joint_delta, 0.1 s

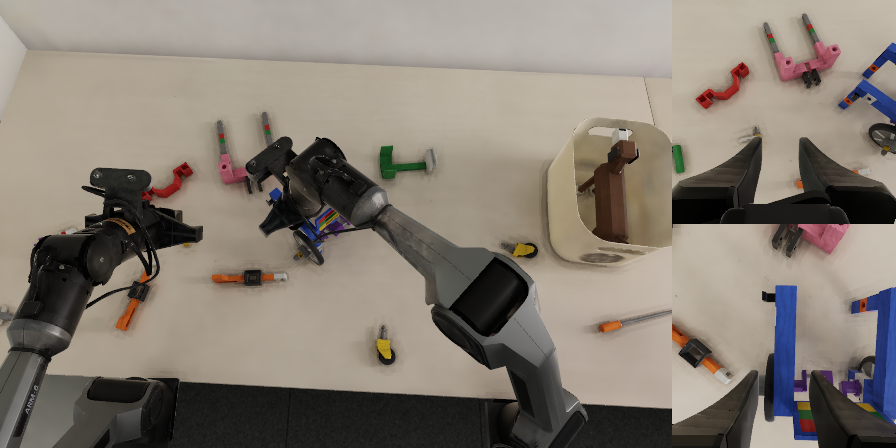R joints 49 123 -109 2 65 3, 317 78 128, 15 17 -97, 71 -70 -2, 36. L joints -4 60 -40 -8 40 7, 266 271 197, 57 -8 -81, -7 -100 4, 27. Camera -3 0 878, 37 2 -93, 6 -100 0

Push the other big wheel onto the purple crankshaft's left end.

R505519475492513507501 L527466527487476567499
